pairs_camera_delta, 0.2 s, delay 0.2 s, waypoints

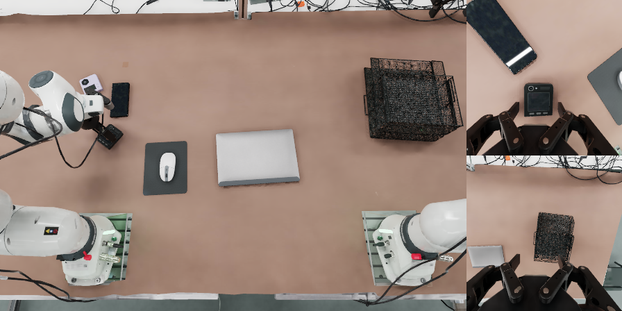R 582 -381 757, 2 37 93, 100 -3 -1, 88. L -494 -79 1082, 9 37 92, 81 51 -29, 88. Camera 1022, -1 -32 -95

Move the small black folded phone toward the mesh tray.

L: position x=+2 y=+4 z=+18 rotation rx=-0.1 ry=+0.1 rz=+0.1
